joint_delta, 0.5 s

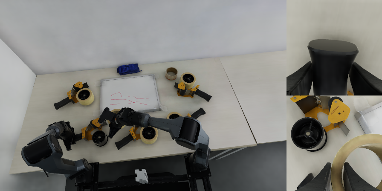R joints 64 108 -82 2 39 -3, 206 131 155, 20 43 -88, 90 -44 -1, 16. L joints 24 91 -29 5 31 -86, 185 391 31, -1 0 -100, 98 19 -1, 47. Camera -114 -22 1001, 50 -3 -87, -9 -100 -2

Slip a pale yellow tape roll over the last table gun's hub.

R522530446499520498484 L500500500500500500456
